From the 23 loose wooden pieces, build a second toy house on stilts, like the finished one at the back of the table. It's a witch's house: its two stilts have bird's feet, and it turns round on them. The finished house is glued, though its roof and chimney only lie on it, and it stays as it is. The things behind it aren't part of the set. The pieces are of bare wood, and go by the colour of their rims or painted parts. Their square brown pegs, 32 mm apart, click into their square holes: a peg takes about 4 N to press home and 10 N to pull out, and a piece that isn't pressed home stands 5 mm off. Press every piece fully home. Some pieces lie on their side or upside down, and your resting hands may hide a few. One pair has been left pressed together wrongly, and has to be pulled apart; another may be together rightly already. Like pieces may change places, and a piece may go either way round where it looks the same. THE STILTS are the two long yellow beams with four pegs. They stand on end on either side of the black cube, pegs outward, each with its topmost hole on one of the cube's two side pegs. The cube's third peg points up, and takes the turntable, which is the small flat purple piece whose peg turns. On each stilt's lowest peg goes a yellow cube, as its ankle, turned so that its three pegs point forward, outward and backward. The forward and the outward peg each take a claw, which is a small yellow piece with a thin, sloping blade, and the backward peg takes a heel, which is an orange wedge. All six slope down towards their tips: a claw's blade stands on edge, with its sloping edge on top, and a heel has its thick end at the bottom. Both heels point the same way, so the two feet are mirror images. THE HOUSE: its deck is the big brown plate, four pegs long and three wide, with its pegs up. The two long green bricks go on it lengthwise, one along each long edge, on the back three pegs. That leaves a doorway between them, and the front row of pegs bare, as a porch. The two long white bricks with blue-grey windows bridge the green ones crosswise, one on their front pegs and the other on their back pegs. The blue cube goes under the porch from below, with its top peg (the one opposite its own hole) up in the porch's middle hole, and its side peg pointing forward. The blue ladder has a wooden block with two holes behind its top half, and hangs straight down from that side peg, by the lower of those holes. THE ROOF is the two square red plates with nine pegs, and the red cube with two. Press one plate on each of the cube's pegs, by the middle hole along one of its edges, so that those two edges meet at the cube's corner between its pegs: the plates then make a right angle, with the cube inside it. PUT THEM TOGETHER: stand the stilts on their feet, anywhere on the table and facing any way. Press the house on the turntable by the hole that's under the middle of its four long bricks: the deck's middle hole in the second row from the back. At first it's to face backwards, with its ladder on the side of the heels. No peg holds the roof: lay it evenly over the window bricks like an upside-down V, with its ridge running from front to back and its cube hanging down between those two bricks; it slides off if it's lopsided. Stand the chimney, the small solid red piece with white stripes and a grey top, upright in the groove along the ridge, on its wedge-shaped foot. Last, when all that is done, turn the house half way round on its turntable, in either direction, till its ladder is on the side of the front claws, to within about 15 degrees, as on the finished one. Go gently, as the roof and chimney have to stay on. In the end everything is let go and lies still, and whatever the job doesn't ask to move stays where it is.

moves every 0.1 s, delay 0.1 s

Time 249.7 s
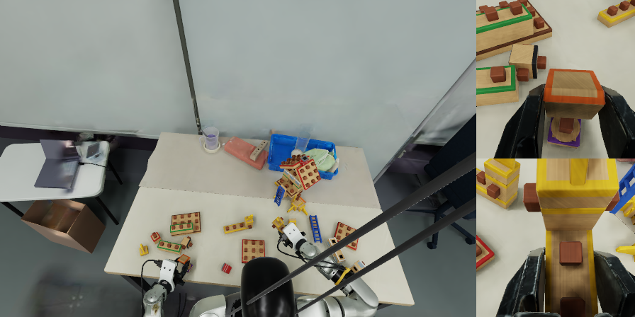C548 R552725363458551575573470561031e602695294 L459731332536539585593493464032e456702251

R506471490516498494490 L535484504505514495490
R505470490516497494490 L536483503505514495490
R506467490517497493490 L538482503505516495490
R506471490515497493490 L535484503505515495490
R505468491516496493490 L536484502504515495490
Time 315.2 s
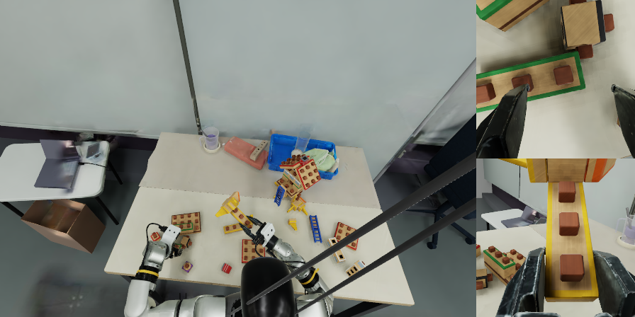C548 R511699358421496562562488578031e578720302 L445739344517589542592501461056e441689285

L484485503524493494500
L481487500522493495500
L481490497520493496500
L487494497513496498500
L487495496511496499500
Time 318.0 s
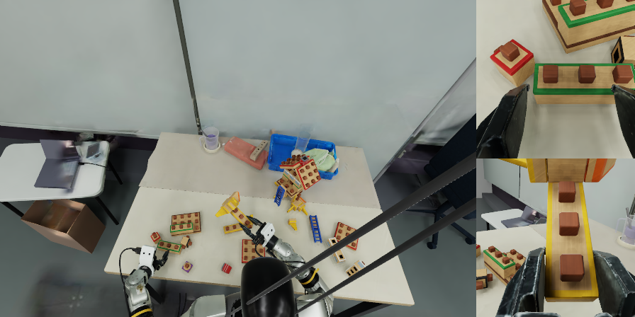C548 R511699358421496562562488578031e578720302 L432737344516550585598499482056e449705267

L503510506
L502507505
L502506506
L503506508
L503505506
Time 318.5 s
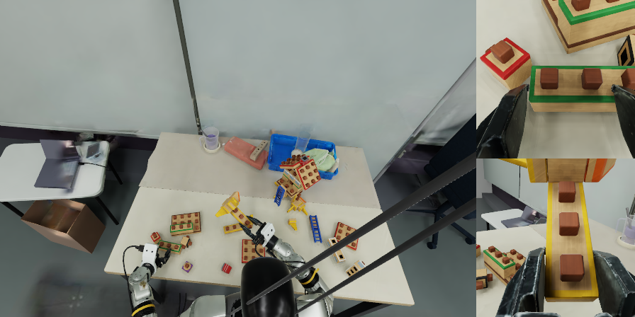C548 R511699358421496562562488578031e578720302 L433741347516550585598499482056e449707270

L503505506
L502505506
L502504505
L502503503
L502502502500501500460
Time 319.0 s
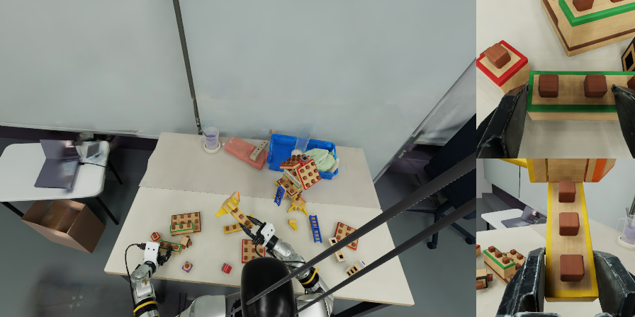C548 R511699358421496562562488578031e578720302 L433742349516551585598499482056e449708272

L502501502500501500460
L502502501500501500460
L502501501500501500460
L502501501500500500460
hold
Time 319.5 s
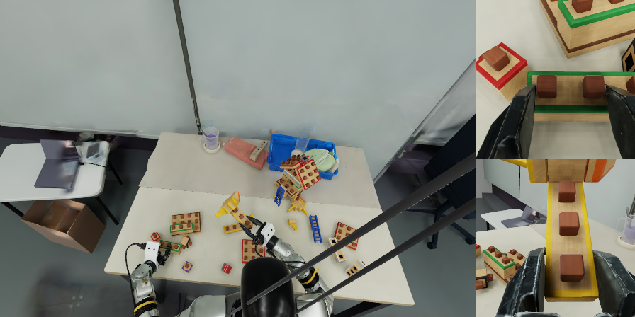C548 R511699358421496562562488578031e578720302 L434742349516550585598500481045e449708272

hold
hold
hold
hold
hold
hold
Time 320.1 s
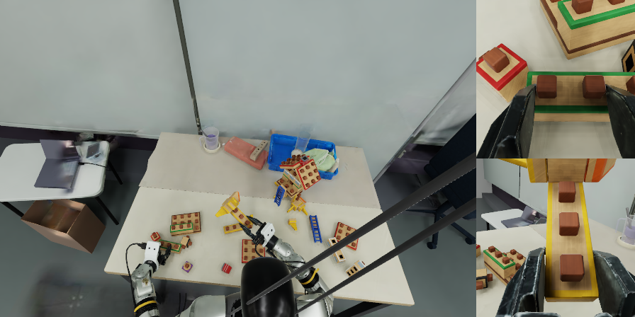C548 R511699358421496562562488578031e578720302 L434742349516550585598500482045e449708272

L500489500
L500476500
L500454500500496499490
L498435504503493500490
L503433515503491500490
L505438526502490500490
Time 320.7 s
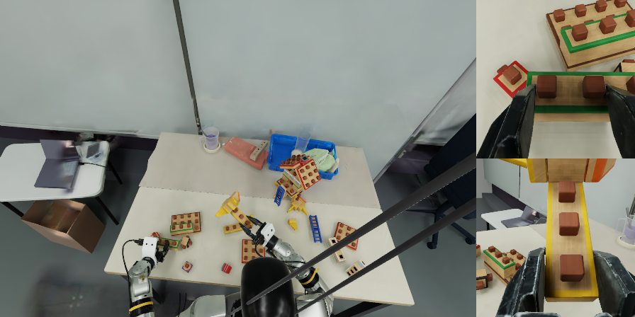C548 R511699358421496562562488578031e578720302 L433729349511553584599500488045e446703271

L508463534501490499490
L508488535500491499490
L508506537499492499490
L503506524498495500490
L504510523498495500490
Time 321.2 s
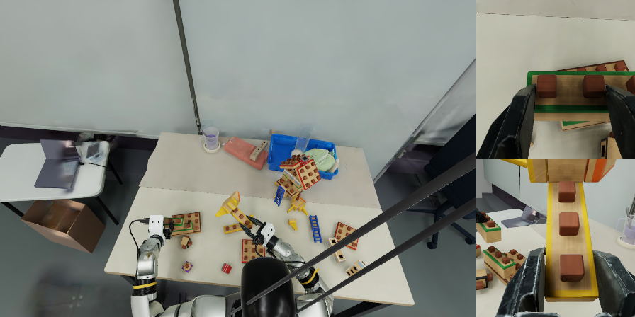C548 R511699358421496562562488578031e578720302 L437718365500551586600500500045e444701284

L504512528499494500490
L506509539501493500490
L501510525499494501490
L501511524499494502490
L501509527500494502490
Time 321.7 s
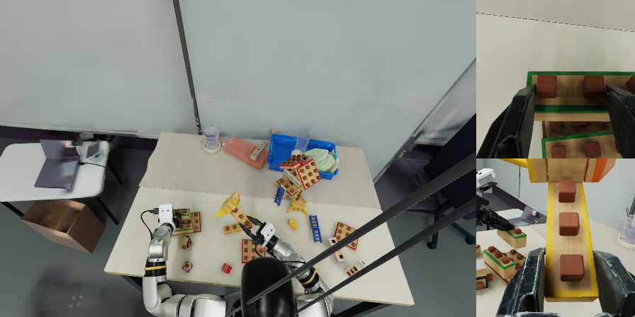C548 R511699358421496562562488578031e578720302 L440723376494553584600499508045e447703296

L503506532502494501490
L499505524501494502490
L499505519501495502490
L499504517501496502490
L499502515502497501490
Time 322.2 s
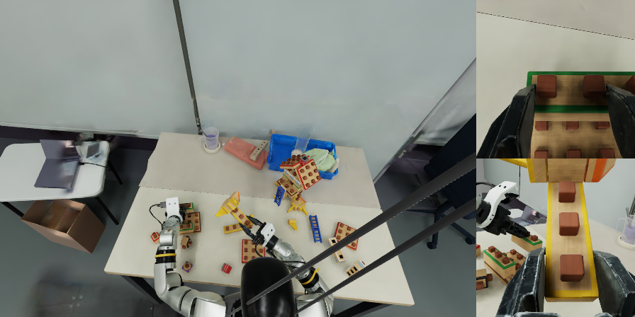C548 R511699358421496562562488578031e578720302 L443729386488555583599499515045e452705305

L498499514503498501490
L499497511503499501490
L500497509503499501490
L500498506
L500499506503500501490
